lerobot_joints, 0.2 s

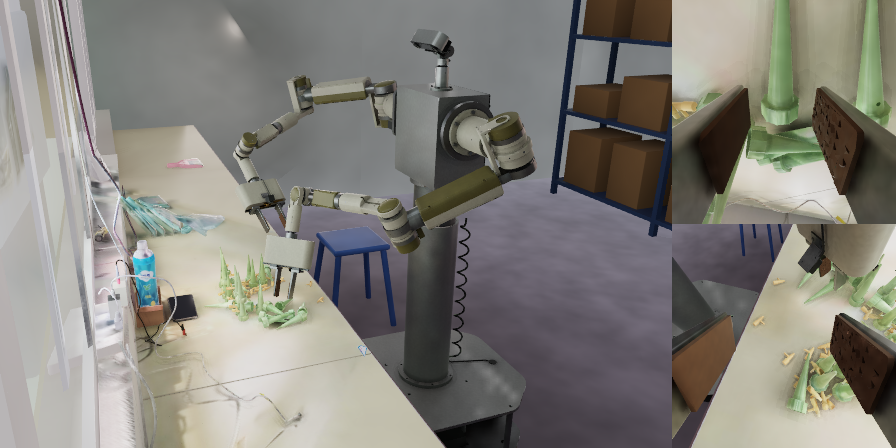R joints -14 44 -83 -47 -65 96, 470 -198 180, -20 74 -64, 96 27 1, 62. L joints 28 106 -54 -44 93 59, 512 28 47, 25 29 -92, -75 67 1, 38. Camera 941 1679 888, -32 -88 -34, -94 34 0
{"right_j1.pos": -13.9, "right_j2.pos": 44.1, "right_j3.pos": -83.1, "right_j4.pos": -47.4, "right_j5.pos": -65.5, "right_j6.pos": 96.0, "right_grip.pos": 74, "left_j1.pos": 28.3, "left_j2.pos": 106.4, "left_j3.pos": -53.5, "left_j4.pos": -43.9, "left_j5.pos": 92.7, "left_j6.pos": 58.7, "left_grip.pos": 45}

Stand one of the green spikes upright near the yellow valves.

{"right_j1.pos": -13.9, "right_j2.pos": 44.0, "right_j3.pos": -82.8, "right_j4.pos": -47.5, "right_j5.pos": -65.6, "right_j6.pos": 95.8, "right_grip.pos": 75, "left_j1.pos": 29.1, "left_j2.pos": 107.1, "left_j3.pos": -51.8, "left_j4.pos": -43.2, "left_j5.pos": 91.8, "left_j6.pos": 59.2, "left_grip.pos": 37}
